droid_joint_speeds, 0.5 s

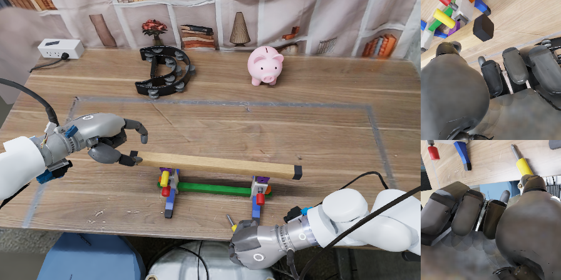R joints -40 -77 -44 -138 -113 41 -29, 285 -75 57, 55 27 -79, 45 -89 0, 28, tips -38 -145 234, -36 -182 234, -9 -140 134, 11 -142 126, 27 -153 114. L joints 83 66 -17 -133 5 9 -27, 438 171 214, -4 -47 -88, 100 -5 -1, 39, tips -43 145 229, -41 192 229, -13 148 138, 9 151 137, 24 157 119. Camera 111 -3 786, 53 2 -85, 3 -100 0

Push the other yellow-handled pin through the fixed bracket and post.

[-0.11, 0.06, 0.11, 0.07, -0.12, 0.03, -0.12, 0.67, 0.000, 0.000, 0.000, 0.000, 0.000, 0.000, 0.000, 0.000, 0.000, 0.000, 0.000, 0.000, 0.000, 0.000, 0.000, 0.00, 0.00, 0.00, 0.00, 0.00, 0.00, 0.00, 0.56, 0.000, 0.000, 0.000, 0.000, 0.000, 0.000, 0.000, 0.000, 0.000, 0.000, 0.000, 0.000, 0.000, 0.000, 0.000]
